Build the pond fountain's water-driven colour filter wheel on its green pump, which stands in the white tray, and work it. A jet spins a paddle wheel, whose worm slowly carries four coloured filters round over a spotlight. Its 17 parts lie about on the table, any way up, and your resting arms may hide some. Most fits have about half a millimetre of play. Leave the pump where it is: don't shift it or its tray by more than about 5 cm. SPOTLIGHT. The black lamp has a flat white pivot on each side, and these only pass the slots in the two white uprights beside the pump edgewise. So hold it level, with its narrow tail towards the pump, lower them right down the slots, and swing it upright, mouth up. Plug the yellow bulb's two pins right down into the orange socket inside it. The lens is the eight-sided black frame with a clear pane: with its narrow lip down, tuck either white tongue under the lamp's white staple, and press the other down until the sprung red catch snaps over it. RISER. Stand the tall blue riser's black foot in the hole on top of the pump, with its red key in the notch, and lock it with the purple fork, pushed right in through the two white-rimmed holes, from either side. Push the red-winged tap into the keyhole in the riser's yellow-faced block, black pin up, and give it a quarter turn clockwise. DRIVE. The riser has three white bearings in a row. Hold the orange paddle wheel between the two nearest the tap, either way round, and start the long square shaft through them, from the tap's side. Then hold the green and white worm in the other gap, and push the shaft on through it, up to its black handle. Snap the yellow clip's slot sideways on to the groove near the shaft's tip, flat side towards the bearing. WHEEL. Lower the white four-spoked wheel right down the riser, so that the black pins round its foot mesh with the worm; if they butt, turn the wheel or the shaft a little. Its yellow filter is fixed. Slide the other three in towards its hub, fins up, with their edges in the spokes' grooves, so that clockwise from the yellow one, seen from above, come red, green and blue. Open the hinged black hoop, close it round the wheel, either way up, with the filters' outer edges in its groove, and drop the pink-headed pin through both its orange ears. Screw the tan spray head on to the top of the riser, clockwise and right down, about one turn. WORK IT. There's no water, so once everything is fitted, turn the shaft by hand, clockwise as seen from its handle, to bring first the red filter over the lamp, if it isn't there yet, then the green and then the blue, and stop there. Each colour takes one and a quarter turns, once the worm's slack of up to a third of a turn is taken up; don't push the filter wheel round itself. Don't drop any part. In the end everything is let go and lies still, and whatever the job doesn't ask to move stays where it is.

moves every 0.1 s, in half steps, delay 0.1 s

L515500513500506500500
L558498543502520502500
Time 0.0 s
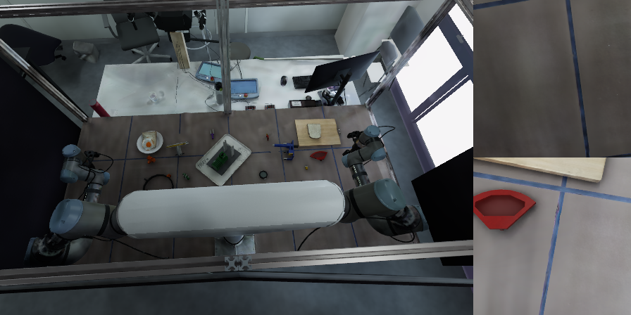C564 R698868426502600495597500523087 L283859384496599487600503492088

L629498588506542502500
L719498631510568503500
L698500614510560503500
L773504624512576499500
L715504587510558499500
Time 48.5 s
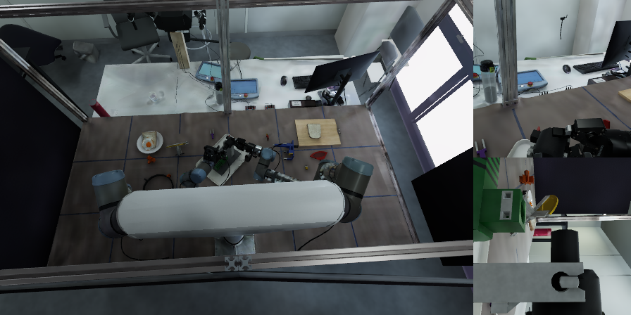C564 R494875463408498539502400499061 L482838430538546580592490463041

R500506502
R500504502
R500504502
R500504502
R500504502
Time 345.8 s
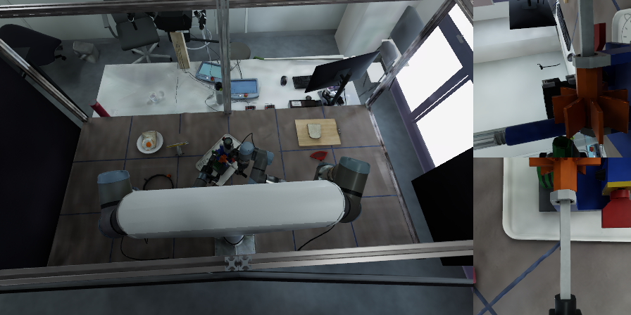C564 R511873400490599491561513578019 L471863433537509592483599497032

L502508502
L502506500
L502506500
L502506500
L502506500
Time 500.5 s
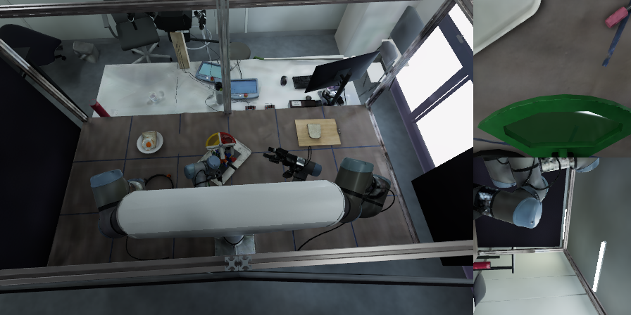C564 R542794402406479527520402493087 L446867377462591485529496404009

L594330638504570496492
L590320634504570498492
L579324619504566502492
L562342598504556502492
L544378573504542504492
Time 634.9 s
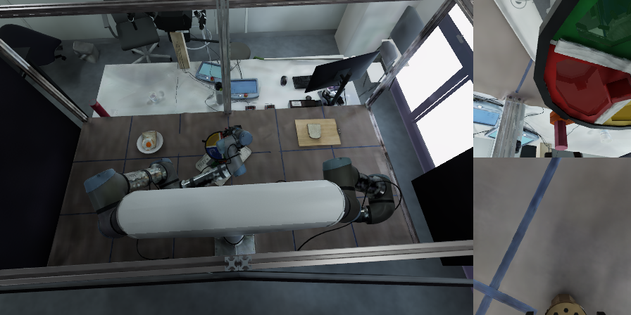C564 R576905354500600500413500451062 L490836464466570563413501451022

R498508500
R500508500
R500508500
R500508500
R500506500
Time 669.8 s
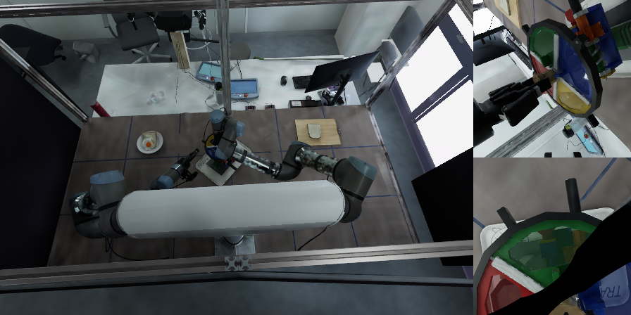C564 R478843440500600502421501439043 L445822417542541581440579491022

R500500500500570502490
R500502500500570500490
R500502500500570500490
R500502500500570500490
R500504500500570500490
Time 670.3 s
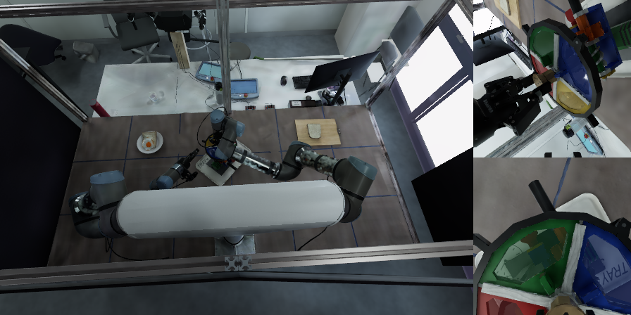C564 R478843440500600502404500470043 L445822417542541581440579491022

R500500500500500500490
R500500500500500500490
R500498500500488500490
R500496500500492500490
R500496500
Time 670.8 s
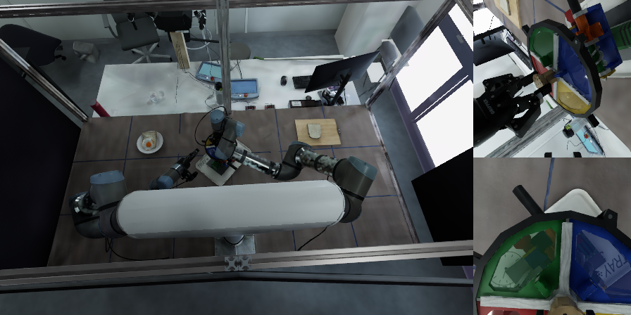C564 R478843440500600502403500478043 L445822417542541581440579491022

R500496500
R500496500
R500496500500500500514
R500496500500502500514
R500496500500502500514
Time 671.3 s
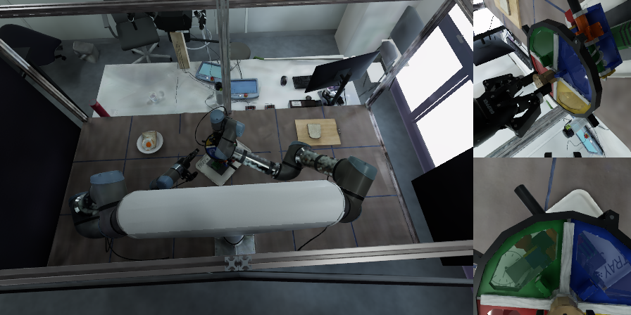C564 R478843440500600502403500477043 L445822417542541581440579491022

R500496502500502500514
R498496502500500500514
hold
hold
hold
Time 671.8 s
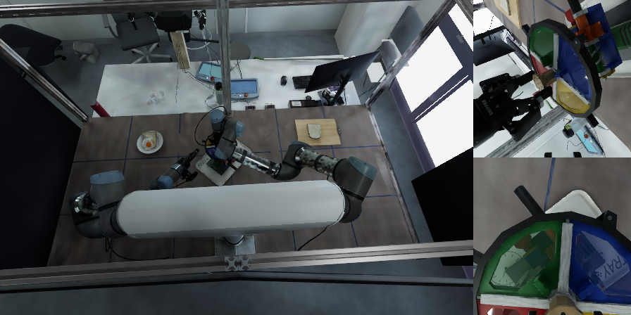C564 R478842440500600502403500477057 L445822417542541581440579491022

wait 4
R500478500
R500454498
R508430496500492500500
R514412493500484500500
R525414489500470500500
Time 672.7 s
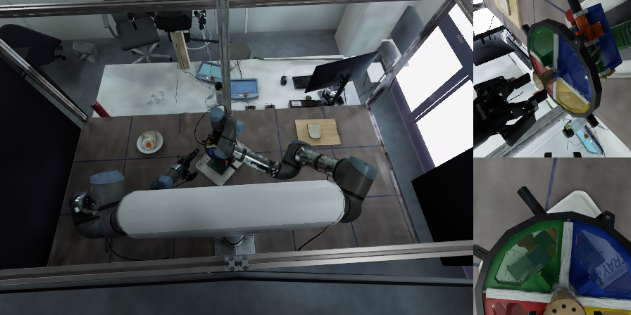C564 R479836440500600502403501474057 L445822417542541581440579491022

R533420488500460500500
R537430486500450500500
R541436484500446500500
R545442483500442500500
R549448483500442498500
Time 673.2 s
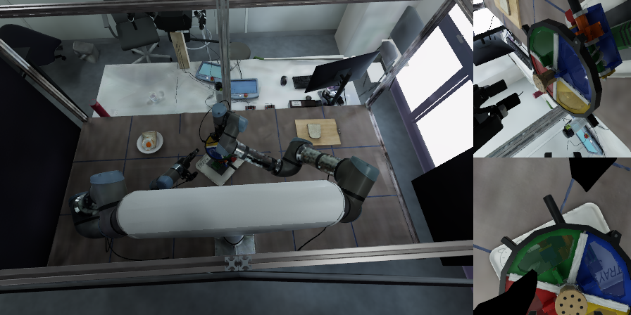C564 R484825438500600502413501451057 L445822417542541581440579491022

R549450483500440498500
R551450483500440498500
R539462486500454498500
R529474492500470500500
R516486495500484500500
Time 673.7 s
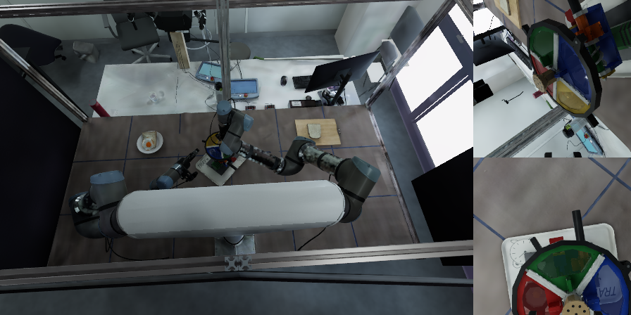C564 R490818436500600502428501430057 L445822417542541581440579491022

R510494497500492500500
R506498498
R504500498
R504502498
hold
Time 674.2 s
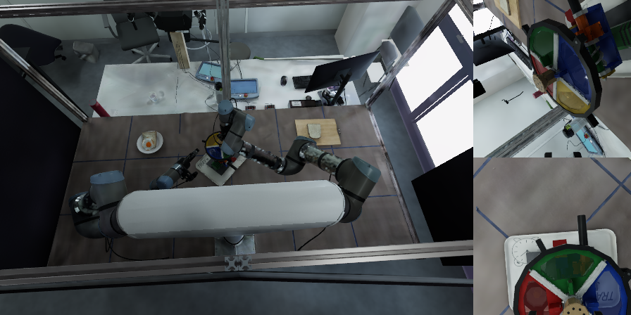C564 R491817436500600502431501428057 L445822417542541581440579491022

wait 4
R502504502500500498500
R512512505502496494500
R530528508505490486500
R551546513509482479500
R575564516512472469500
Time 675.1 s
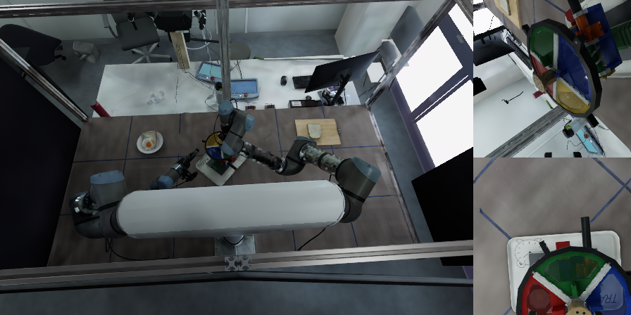C564 R493819437503600504432505427057 L445822417542541581440579491022

R599576520514462459500
R621584523515452449500
R641588524516444437500
R657586525514436429500
R669578526511428418500
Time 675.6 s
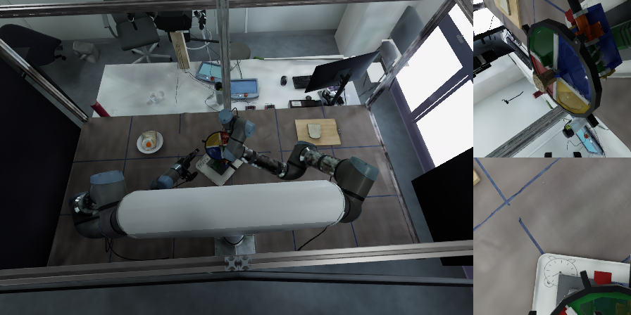C564 R511832440525596515454525415057 L445822417542541581440579491022

R675568526507422410500
R675552526502418402500
R669536526496414396500
R657518525492410389500
R641500526487410385500
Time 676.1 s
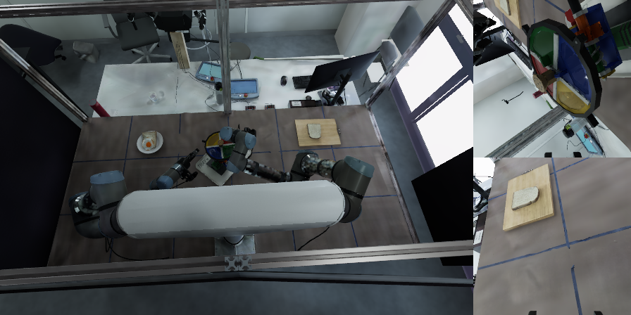C564 R537841444558574535508537408057 L445822417542541581440579491022

R619486525483410381500
R595474524479412379500
R571466522477414378500
R545462519477418378500
R521462515477424382500
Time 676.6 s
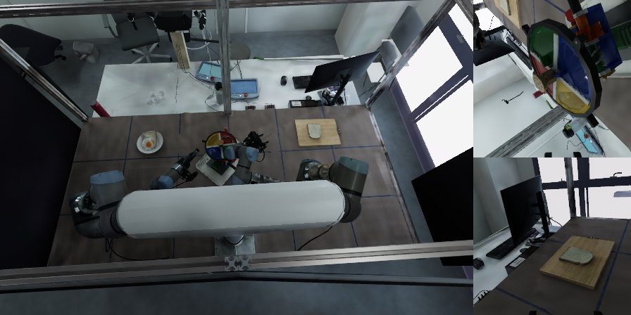C564 R554838448571537560563505423057 L445822417542541581440579491022

R499464510479430387500
R484468505480436393500
R472474500484444401500
R464478496485450413500
R462484494488458425500
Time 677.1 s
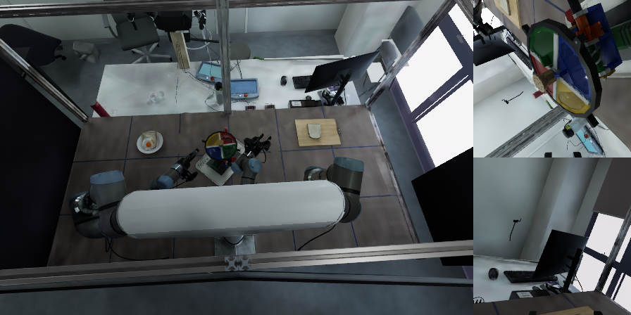C564 R553833450558507581575458449057 L445822417542541581440579491022

R464490492492466439500
R472494492495476456500
R480496493498484472500
R488498495499492484500
R492500498498496492500
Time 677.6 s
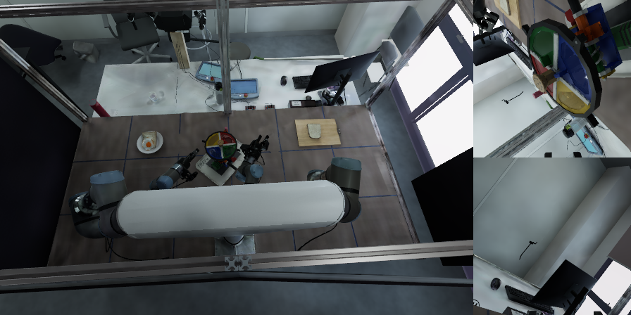C564 R549831449547496588568438461057 L445822417542541581440579491022

R494500498
R496500498
hold
R496500500500498496500
R490500501499492486500
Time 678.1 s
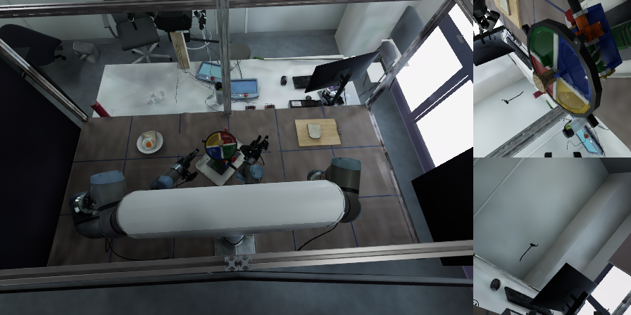C564 R548831448546495589567436462057 L445822417542541581440579491022

R482500503498484470500
R468502502495476448500
R452504499496466426500
R434512492496458406500
R415522481499450388500
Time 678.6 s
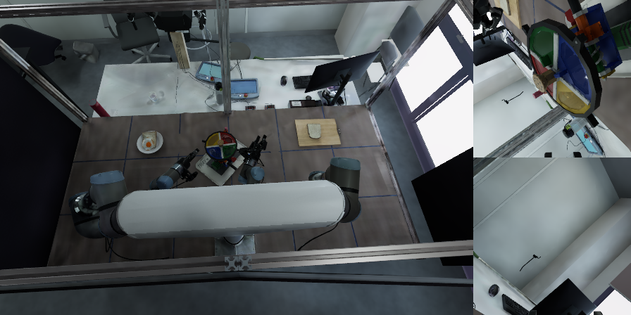C564 R543832449530486594550418472057 L445822417542541581440579491022

R398538464501444372500
R383556443506438360500
R374576421513434352500
R372596398521432351500
R375614374527430353500
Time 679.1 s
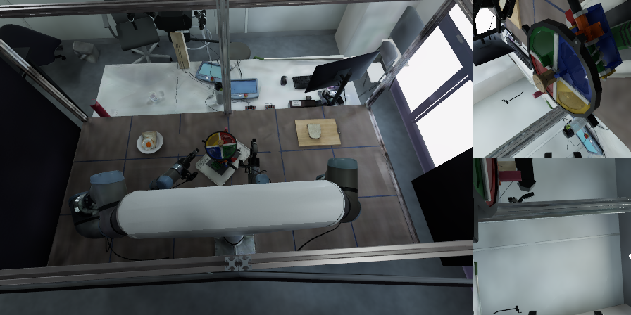C564 R527839442489477597496403477057 L445822417542541581440579491022

R384628355532428360500
R399636342538428370500
R417638335539428382500
R437632338538432396500
R457618349535440414500
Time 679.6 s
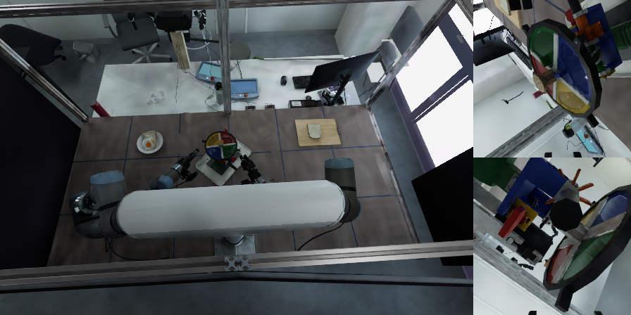C564 R510860417437488577447434447057 L445822417542541581440579491022

R471598372530450432500
R484574403521462451500
R492546437514476471500
R496526464507486484500
R499512482504492492500
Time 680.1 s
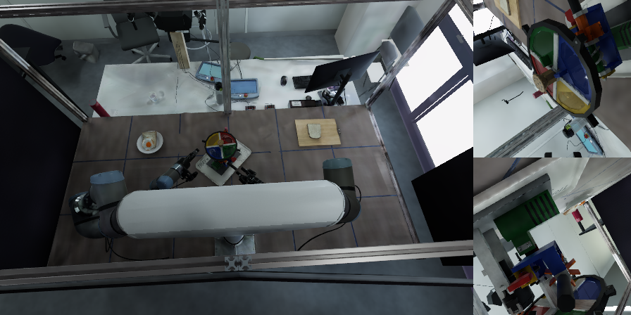C564 R507871403422498563445454431057 L445822417542541581440579491022

R500506492
hold
hold
hold
hold
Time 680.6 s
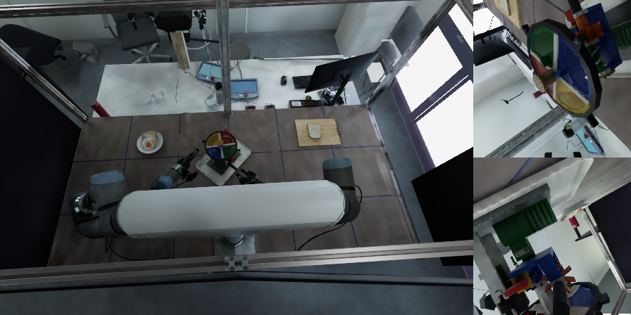C564 R507871402421499562445455429057 L445822417542541581440579491022

hold
R500498504536502472485
R500500504569502444485
R500500504603504418485
R500500502624504401490
R500500502637504392494
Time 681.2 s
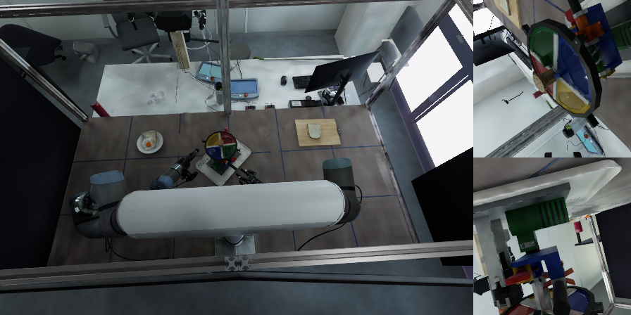C564 R507871402422499562438501422042 L445822417542541581440579491022

R500500502643504386500
R500500500645502384500
R500500500649502381500
R500500500651502379500
R500498500656502375500
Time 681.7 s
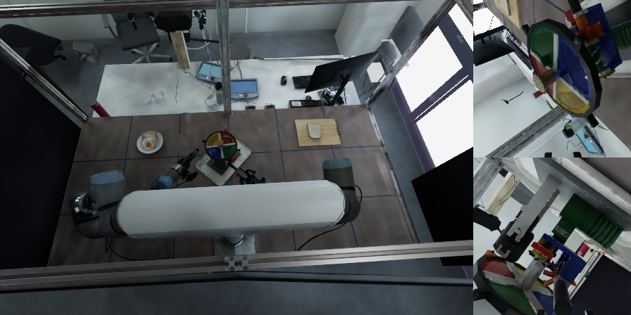C564 R508871403422499562456572447042 L445822417542541581440579491022

R500498500660504373500
R500498500662504371500
R500498500662504371500
R500498500660504373500
R500500500651502381500
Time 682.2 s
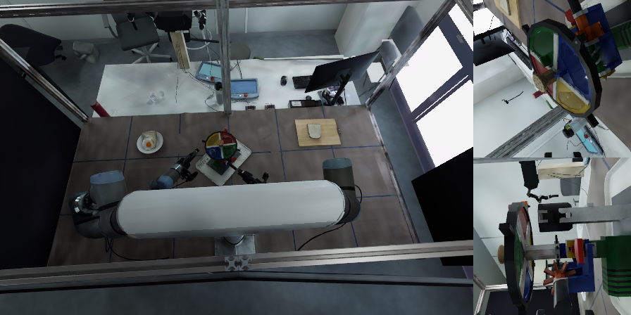C564 R508871403422499562512598518042 L445822417542541581440579491022

R498500498641502388500
R498500498622502403500
R498500498603502418500
R498502498576502438500
R500502498553500457500
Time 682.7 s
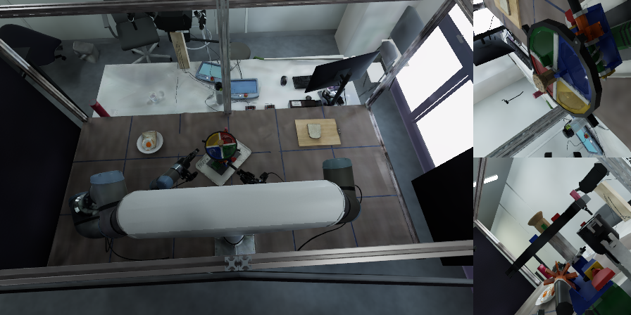C564 R508871403422498562550557565042 L445822417542541581440579491022

R500502498532500474500
R500502498519500485500
R500502498508500492500
R500502500504500496500
R494502504
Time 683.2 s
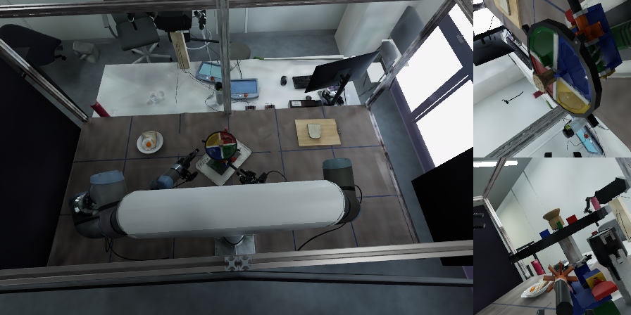C564 R508871403422498562555546570042 L445822417542541581440579491022

R487502509
R487502509
R483500513
R481500515
R483500513
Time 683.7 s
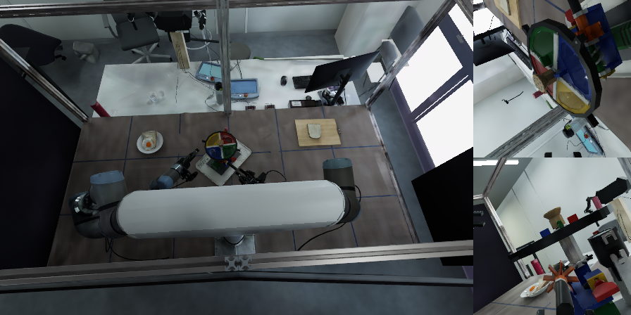C564 R506871404422498562555545570042 L445822417542541581440579491022

R483500515
R483500515
R483500515
R483500513
R485500513
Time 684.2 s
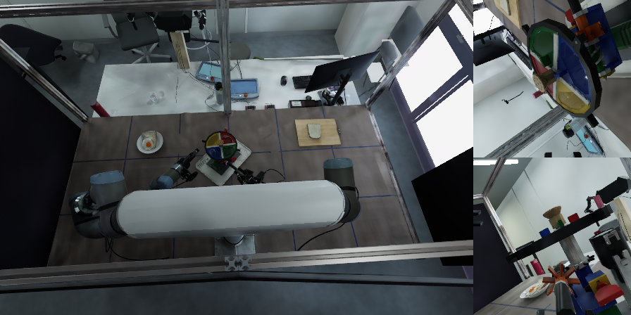C564 R503871406422498562555545570042 L445822417542541581440579491022

R485500513
R487500511
R487500511
R489500509
R489500509
